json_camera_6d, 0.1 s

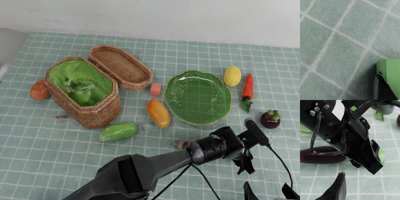R 299 227 599, -1 -55 84, 100 8 6, 99. L 294 173 754, 48 32 82, 41 75 -52, 28. Camera 739, 0 -57 -82
{"right": {"position": [0.299, 0.227, 0.599], "rotation": [0.097, -0.833, -0.545, 0.995, 0.076, 0.062], "gripper": 0.099}, "left": {"position": [0.294, 0.173, 0.754], "rotation": [0.779, -0.585, -0.226, 0.409, 0.748, -0.523], "gripper": 0.028}}

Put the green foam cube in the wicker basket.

{"right": {"position": [0.299, 0.227, 0.599], "rotation": [0.097, -0.833, -0.545, 0.995, 0.076, 0.061], "gripper": 0.099}, "left": {"position": [0.295, 0.168, 0.756], "rotation": [0.770, -0.594, -0.234, 0.417, 0.746, -0.519], "gripper": 0.000}}
